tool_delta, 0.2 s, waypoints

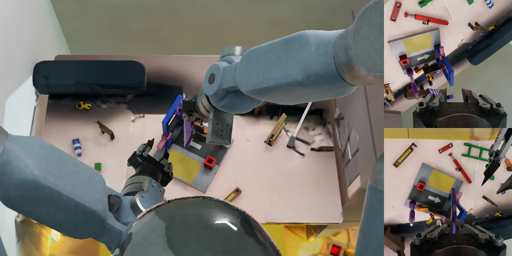R -1 968 486, -25 93 26, -96 -27 3, 7. L -73 962 421, 9 64 77, -79 -42 44, 30. Camera 1215, 0 90 43, 100 0 0

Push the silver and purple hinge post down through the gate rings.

R513448498505496480493 L485494519515499512501
